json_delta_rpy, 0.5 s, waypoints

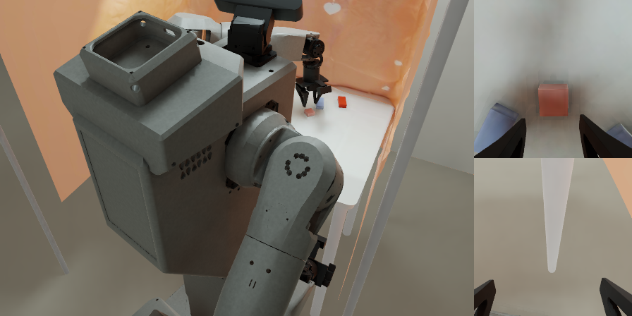R 239 -166 -192, 78 14 -61, 18 -98 0, 89. L 648 158 46, -6 -12 -99, -89 46 -1, 46. Base. Head 22 52. Camera -485 -474 912, 56 49 -67, 66 -76 0

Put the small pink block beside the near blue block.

{"left": {"position": {"x": -1.4, "y": -3.6, "z": -25.9}, "rotation": {"roll": 0.0, "pitch": -0.1, "yaw": 0.2}, "grip": 0.52}}
